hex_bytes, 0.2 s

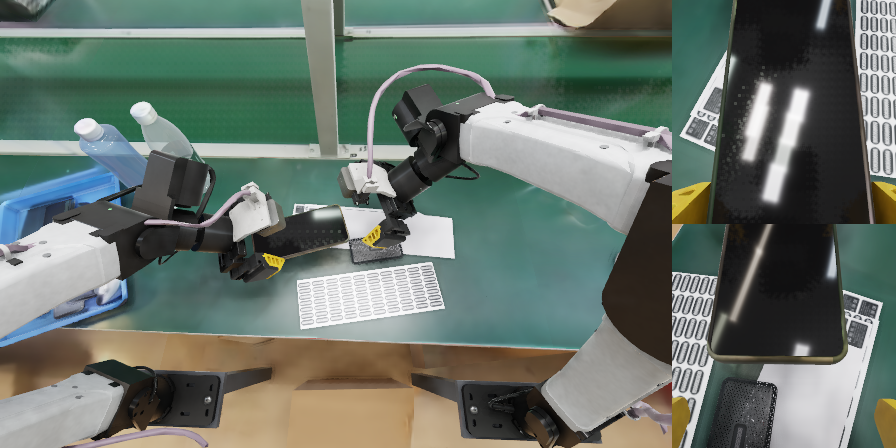R 35 479 233, -66 72 -20, -27 2 96, 93. L -121 486 188, 66 73 18, 28 -1 -96, 77. Camera 579, -2 91 41, 100 2 0

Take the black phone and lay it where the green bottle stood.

8997E48AA8028037EB000800800800800800800A0A
